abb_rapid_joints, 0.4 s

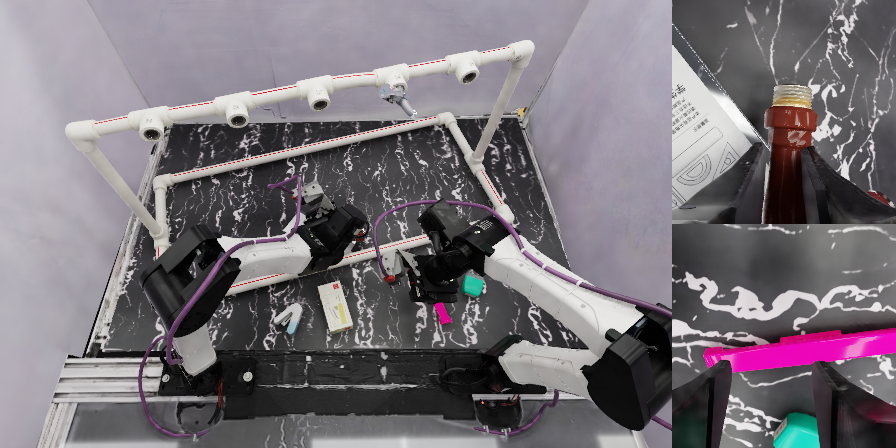R joints 34 71 50 -59 -20 -60, 160 -166 90, -4 37 -93, 99 10 0, 44. L joints -51 105 58 -1 -41 -64, 347 26 56, 83 3 -55, 29 -87 40, 20. Camera -121 22 852, 51 1 -86, 0 -100 -1
T_ROB_R: MoveAbsJ [33.8,70.7,50.1,-58.9,-20.1,-60.4], vmax, fine, tool0;
T_ROB_R: g_MoveTo 44.1;
T_ROB_L: MoveAbsJ [-50.6,104.6,57.7,-0.8,-41.3,-63.9], vmax, fine, tool0;
T_ROB_L: g_MoveTo 20.4;

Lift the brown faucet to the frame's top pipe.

T_ROB_R: g_MoveTo 45.0;
T_ROB_L: MoveAbsJ [-51.4,90.7,61.7,-6.8,-40.6,-62.6], vmax, fine, tool0;
T_ROB_L: g_MoveTo 0.0;
